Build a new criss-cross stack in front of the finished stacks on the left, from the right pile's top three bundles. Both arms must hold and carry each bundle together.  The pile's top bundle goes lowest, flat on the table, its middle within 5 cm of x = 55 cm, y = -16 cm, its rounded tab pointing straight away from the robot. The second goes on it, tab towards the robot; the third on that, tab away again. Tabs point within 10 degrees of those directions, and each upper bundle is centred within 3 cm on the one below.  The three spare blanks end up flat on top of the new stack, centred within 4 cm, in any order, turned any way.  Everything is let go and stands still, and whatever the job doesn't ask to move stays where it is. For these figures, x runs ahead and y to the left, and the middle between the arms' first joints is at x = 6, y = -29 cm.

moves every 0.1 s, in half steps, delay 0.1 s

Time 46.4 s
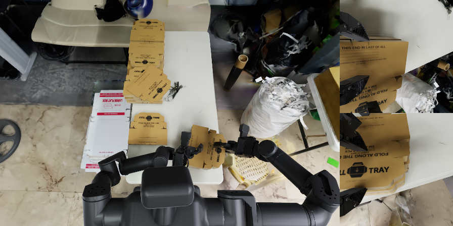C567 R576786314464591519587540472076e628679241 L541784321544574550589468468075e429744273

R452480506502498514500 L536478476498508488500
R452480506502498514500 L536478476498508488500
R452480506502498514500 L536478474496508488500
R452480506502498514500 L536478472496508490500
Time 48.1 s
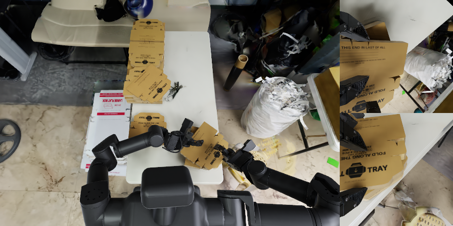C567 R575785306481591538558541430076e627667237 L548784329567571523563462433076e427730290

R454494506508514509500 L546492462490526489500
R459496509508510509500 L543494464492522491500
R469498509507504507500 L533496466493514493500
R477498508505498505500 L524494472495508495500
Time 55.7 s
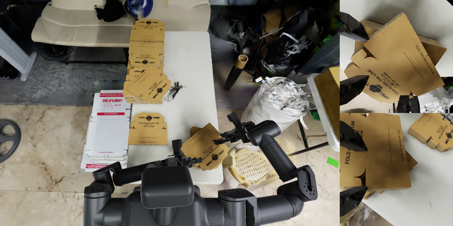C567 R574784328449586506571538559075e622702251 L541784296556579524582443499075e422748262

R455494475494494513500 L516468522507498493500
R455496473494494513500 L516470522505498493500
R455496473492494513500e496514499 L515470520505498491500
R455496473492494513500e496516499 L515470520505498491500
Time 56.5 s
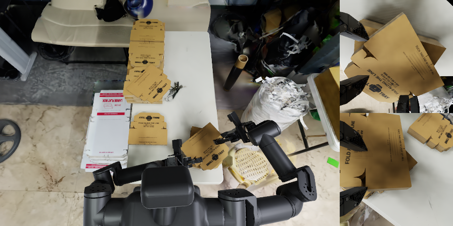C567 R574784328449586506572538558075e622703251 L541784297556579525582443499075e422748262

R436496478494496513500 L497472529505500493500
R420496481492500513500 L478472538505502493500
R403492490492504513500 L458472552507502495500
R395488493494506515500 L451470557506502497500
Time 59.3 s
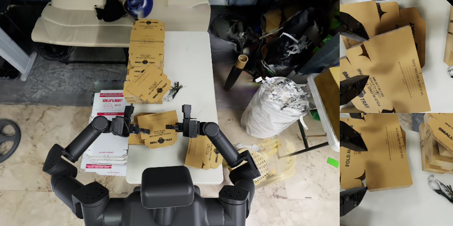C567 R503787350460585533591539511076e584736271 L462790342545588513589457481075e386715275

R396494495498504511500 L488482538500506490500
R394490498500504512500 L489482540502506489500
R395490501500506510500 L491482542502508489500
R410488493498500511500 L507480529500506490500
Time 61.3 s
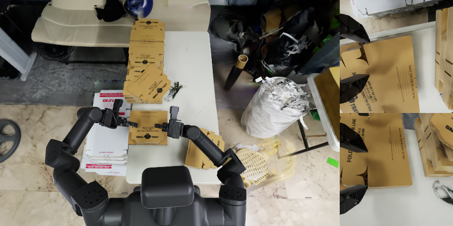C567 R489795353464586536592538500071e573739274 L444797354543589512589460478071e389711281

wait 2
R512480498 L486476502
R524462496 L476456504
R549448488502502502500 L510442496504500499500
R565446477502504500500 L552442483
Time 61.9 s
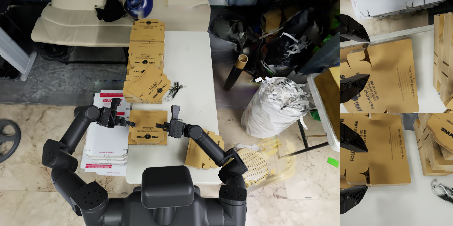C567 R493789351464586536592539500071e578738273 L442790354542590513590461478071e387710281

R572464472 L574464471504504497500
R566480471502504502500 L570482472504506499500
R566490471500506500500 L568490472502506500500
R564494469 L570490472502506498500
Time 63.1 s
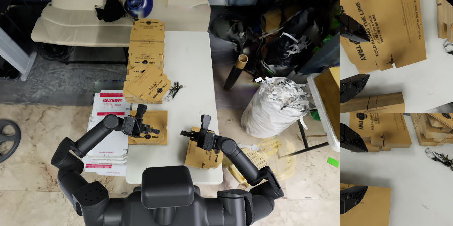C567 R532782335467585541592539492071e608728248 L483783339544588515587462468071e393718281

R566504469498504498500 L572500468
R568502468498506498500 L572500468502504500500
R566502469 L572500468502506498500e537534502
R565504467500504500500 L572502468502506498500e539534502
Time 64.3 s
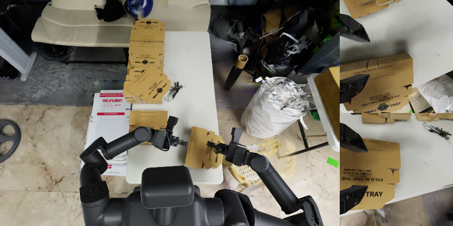C567 R570782318471586543591538485071e622706220 L524783322548587516583462459071e416732285

R544502483500504500500 L542502483502502500500
R527502491 L525502490
R521502492 L518502489
R521500490 L519500491500502500500
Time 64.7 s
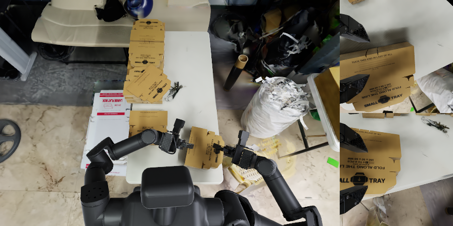C567 R576782316472586543591538484071e620706214 L530784320548586516582463458071e421733285

R523500490500504500500 L522500488
R517500493 L517500493
R513502494 L515500495
R513502494 L513500496
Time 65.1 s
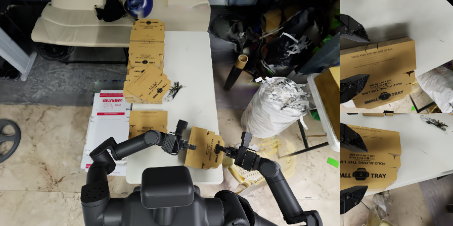C567 R579782314472586543591538482071e620707212 L533784318548586516582462457071e424734286

R513502494 L512500496
R513500496 L512500496502502498500
R512500496 L512502496
R508500497 L507502495
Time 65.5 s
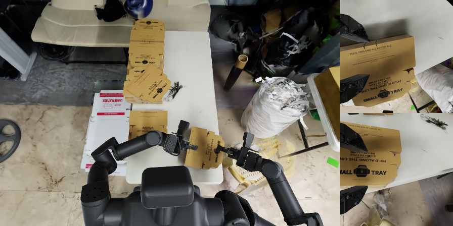C567 R581782313472586543591538482071e619707211 L535784318549586516581462456071e425734286

R504502497 L503500495
hold
hold
R496520501 L501518496
R492540501 L503536491
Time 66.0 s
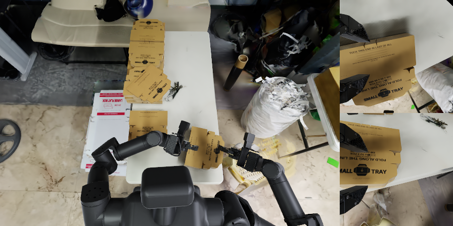C567 R582783313473586544591538482071e619707211 L536784317549585516581462455071e426735285

R488554502 L504554489
R486560502 L507562493
R484548503 L511550494
R480534503 L513536494
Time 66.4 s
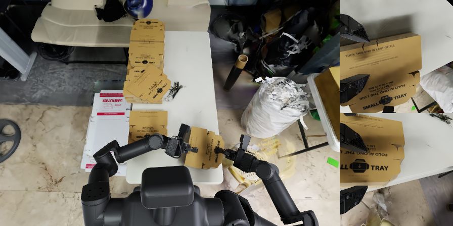C567 R579794313473586543591538482071e618710212 L537795316549586516581462456071e427737283

R476512504 L520512488
R472500503501498504500 L522500486498502498500
R468492503501496508500 L528490483495504495500
R462488502502496510500 L533486478495504493500
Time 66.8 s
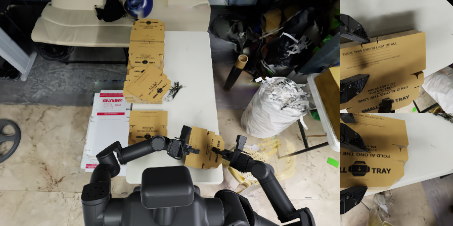C567 R576796314472586543591538482073e618711214 L539797315548586516581462456072e429738283

R458486501502496510500 L536480476496504490500
R454482502502496512500 L540476473496506488500e510494511
R456474503502496512500 L540468475496506488500e508490513
R456468503502496514500 L538460475496506488500
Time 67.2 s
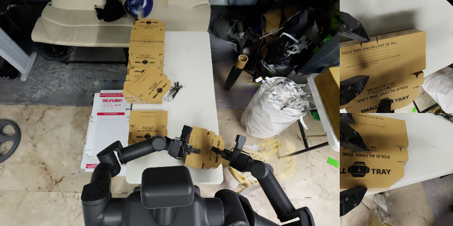C567 R576796314473586543591537481075e618711214 L540797315548586516582462456076e430737284

R454456506504494513500 L536450476496506488500
R456450501504494512500 L536442474496506488500
R456460501502494512500 L536450476496506488500
R455474499502494512500 L536462476498508488500
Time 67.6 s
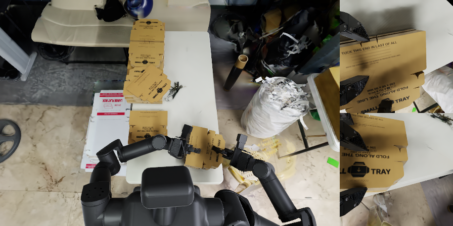C567 R576792315473586543591538482075e618710214 L540793316548586516582463457076e430736285

R455480499502494512500 L536468474498508488500
R455482499502494512500 L536470474496506488500
R455482499502494512500 L536470474496506488500
R455482499502494514500 L536470474496506488500
R457482499502496514500 L536470474496506488500
R457482499502496512500 L538470473496506488500
R456482501502488512500 L535470470496502487500
R456482505502480512500 L535468466495500485500
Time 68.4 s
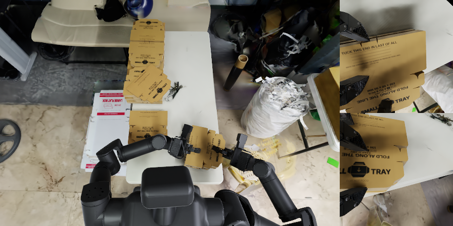C567 R576791315473586543591537483076e619709216 L540793316548586517582463457076e429737284

R457482511502470514500 L536466460495496483500
R458484515502466514500 L535464458497492480500
R458484517500462512500 L536464451497490480500
R456484516500460512500 L538464451497490480500
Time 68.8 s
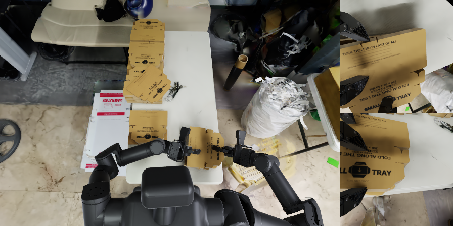C567 R575792318464586536592538502076e623704225 L539793312549584521584459465076e427740279

R458482515500460512500 L541464455496490478500
R456484514500462512500 L539464457496490478500e499518470
R451484510498460512500 L540464461499488480500e501518469
R449484511498460512500 L541464465501488482500
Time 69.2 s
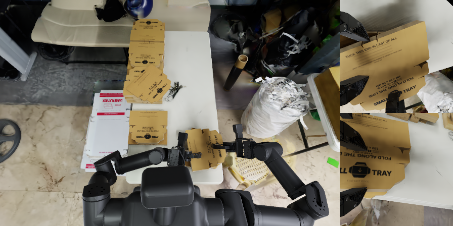C567 R575792321457587525589537525076e625699237 L541792306553581526585453475076e425745271

R446482515498462514500 L541466467501488480500
R442482516500462514500 L542466471501486480500
R441488512498464514500 L542470475501488482500
R440494506498468514500 L541474479501490484500
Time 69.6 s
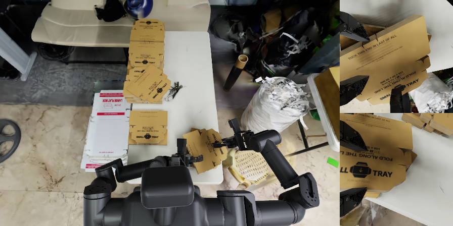C567 R574792325453587513581537546076e623704246 L544791301554578532584448484076e425748264

R443500499496474515500 L534480486504492485500
R448504494496480513500 L531484489504494487500
R459504495498488511500 L523488492503498491500
R467502497498494511500 L516490497501500494500
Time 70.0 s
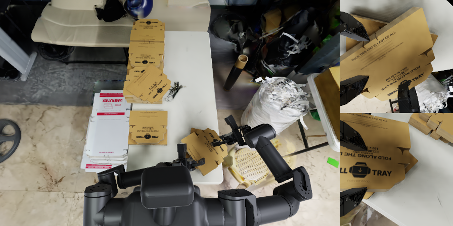C567 R572794328451587508575537555076e621707250 L546794297555576534583446488075e427750259

R479504495497498509500 L511492502
R483504497499498506500 L506494501501500496500
R486502498 L502498500
R488502498499498504500 L502498500500500498500
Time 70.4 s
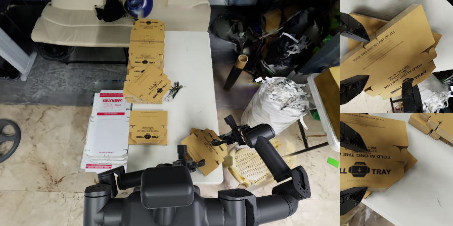C567 R573795328450586508574538555073e620708251 L546794297556576534582445488073e427751258

R490500500 L500502498
R494502503500500502500 L495504497498500500500
R499502504 L493506493
R501502506502500500500 L493506493
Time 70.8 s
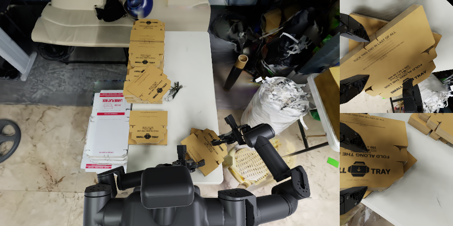C567 R572796329449586508574539555072e620708251 L546795296556576534582444488071e426750258

R503502504 L495506495e495496509
L497502496e498496511
hold
hold
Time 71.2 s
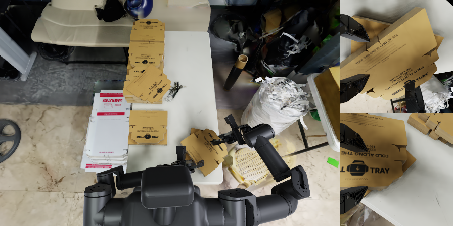C567 R573796329449586508574538556071e620708252 L545795296556576534582444488071e425750259

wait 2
R507478507 L491478495500500502500
R516454513 L482456491
R522442509500512498500 L480446501502508502500
R522444496498526498500 L476450514505516503500
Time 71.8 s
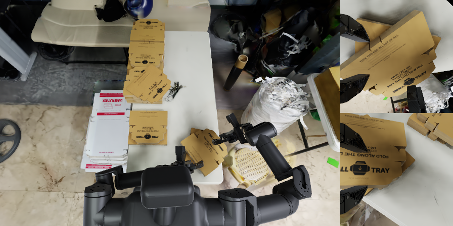C567 R575789330450586510576538553071e621705250 L542789293556577532583446486071e422749261

R521464482498534498500 L475464531509518505500
R523478478498536498500 L475478535509518505500
R521490470496536499500 L478488536509518505500
R523492468496536499500 L478488540509520503500
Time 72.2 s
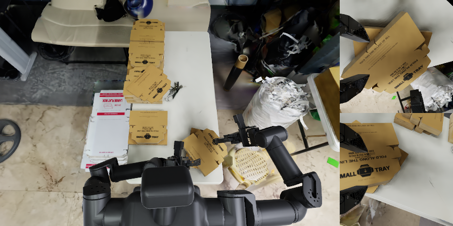C567 R579783328454586521587538531071e624700243 L538784298557577528582449472071e417744269

R520498464494538499500e511478445 L480494540509520503500
R519504458491536497500e497526436 L479496544509518505500
R509504458494538503500 L482498539509518505500
R508500464496538503500 L485498543511518504500e493476530
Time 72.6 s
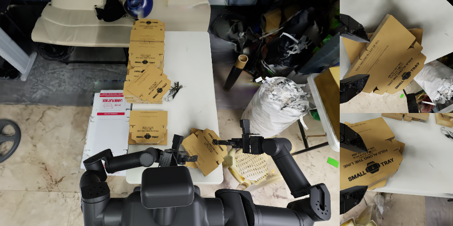C567 R582782321463588529593537506071e625700232 L535783305560577523577453458071e414738276

R504500465496538503500 L487500543509518503500
R503500467498538502500 L491500544509518503500
R500500465497538505500 L492502546509518503500
R498500464497538505500 L493502546509520503500
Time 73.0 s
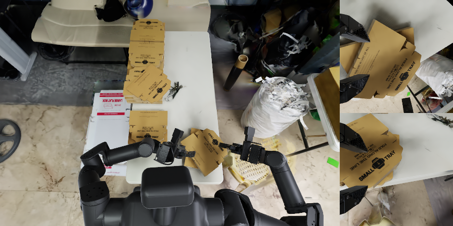C567 R584783315471588537590538480071e620709217 L533784312561577518571456445071e413732282

R496500464496536503500 L497502545511520502500
R492500463496536503500 L499500545511518502500
R490500465499538504500 L505498544508518501500
R488500464499538504500 L510496549508518501500
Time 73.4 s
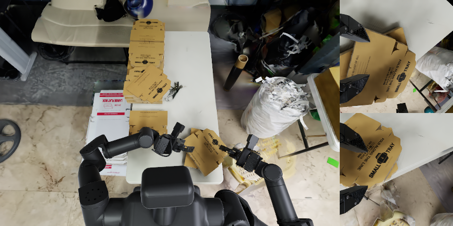C567 R584783309481589542581539456071e612715204 L533784320563576514563460433071e415727289

R486500466497536505500 L517494552510518500500
R485500472499530504500 L518492548508516501500
R486500478498522502500 L514492536506512501500
R488500480498520502500 L513494530506510501500
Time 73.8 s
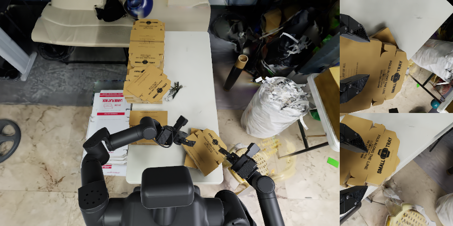C567 R582783303488589544569539438071e602720194 L536782328565575511554464424071e420722295

R489500484500520502500 L514498524504510499500e522492512
R487502484500518502500 L512498520504508499500e520494511
R488500488498514502500 L509496517504506499500
R490500491498510502500 L508496513
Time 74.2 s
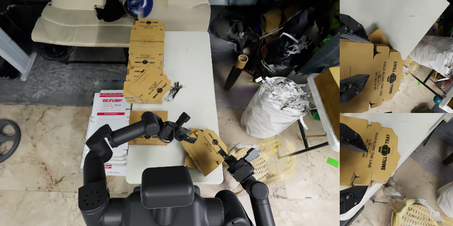C567 R581783300493589544560539430071e596723189 L539782332566574509549465420071e423720297

R492500491500510502500 L508500511502506502500
R492500491500512502500 L508502511502508500500
R490500489498512502500 L506502513502506500500
R490500489500512502500 L506502511504506499500
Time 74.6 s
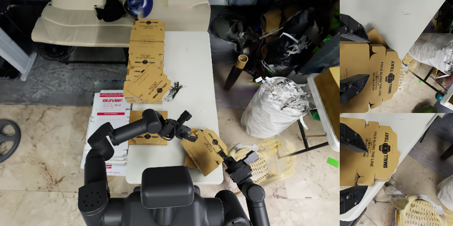C567 R580783298496590544554539425071e592725187 L540782334567574507546466418071e425718299

R493498495500508502500 L505500507
R495500497 L503500504
hold
hold
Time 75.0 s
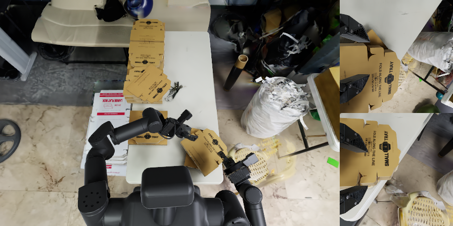C567 R579783297497590544551539423071e589726186 L541782335567574506544467417071e426718300

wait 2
R496516503 L506516499
R495536507 L510534498500502500500
R495552507500502500500 L511552490
R493558507 L508560488
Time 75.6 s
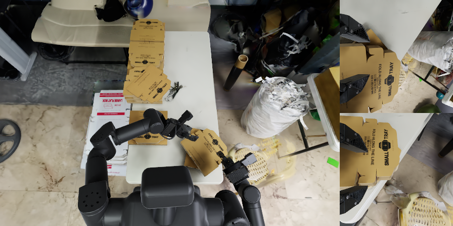C567 R579789299498589545551540424071e588727187 L542787335567574507543468416071e428719299

R491546508 L508548485
R490532512 L507534483
R487512516 L512514478498502500500
R483500517502500502500 L517504471496504499500
